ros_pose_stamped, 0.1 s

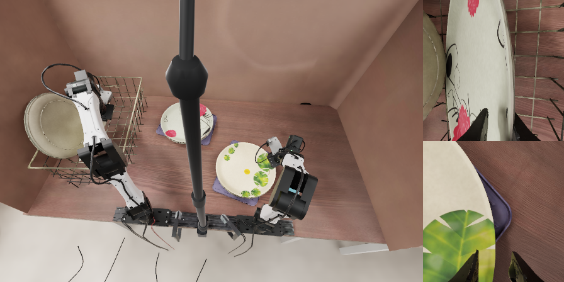R 330 -322 75, 53 11 -84, 46 -87 18, 21. L 338 463 272, 22 25 -94, 9 -97 -23, 15. Camera -180 -30 964, 54 2 -84, 8 -100 2
right_pose: {position: {x: 0.3299, y: -0.3215, z: 0.0753}, orientation: {x: 0.924, y: 0.258, z: 0.280, w: 0.021}}
right_gripper: {position: 0.0209}
left_pose: {position: {x: 0.3376, y: 0.4629, z: 0.2716}, orientation: {x: -0.985, y: -0.031, z: -0.117, w: 0.123}}
left_gripper: {position: 0.0146}

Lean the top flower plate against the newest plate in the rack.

right_pose: {position: {x: 0.3300, y: -0.3218, z: 0.0753}, orientation: {x: 0.924, y: 0.258, z: 0.280, w: 0.021}}
right_gripper: {position: 0.0203}
left_pose: {position: {x: 0.3414, y: 0.4818, z: 0.2847}, orientation: {x: -0.979, y: -0.007, z: -0.129, w: 0.157}}
left_gripper: {position: 0.0248}
